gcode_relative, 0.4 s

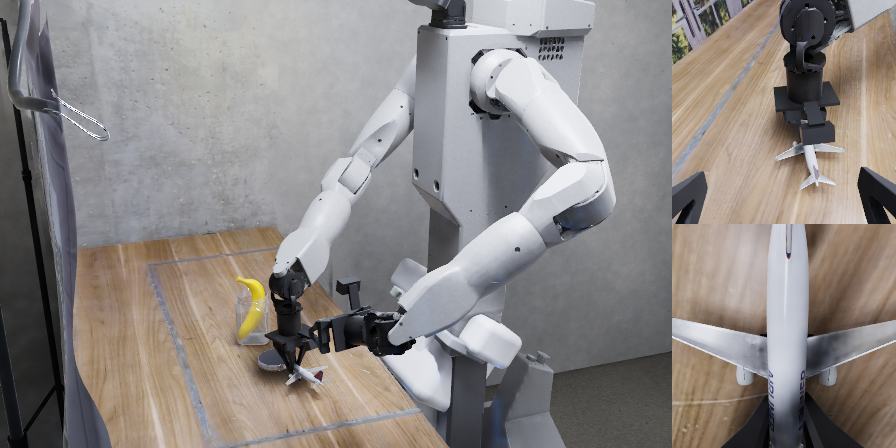R 568 188 34, -4 9 -100, 94 35 0, 18. L 545 390 233, 26 -90 -34, -97 -25 -6, 88. Camera 1013 1698 968, -32 -88 -34, -94 34 0

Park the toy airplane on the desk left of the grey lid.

T1 G91 G1 X-3.2 Y-0.9 Z-14.8 A-0.2 B0.0 C0.2 S0.0
T2 G91 G1 X0.0 Y0.0 Z0.0 A0.0 B0.0 C0.0 S88.6
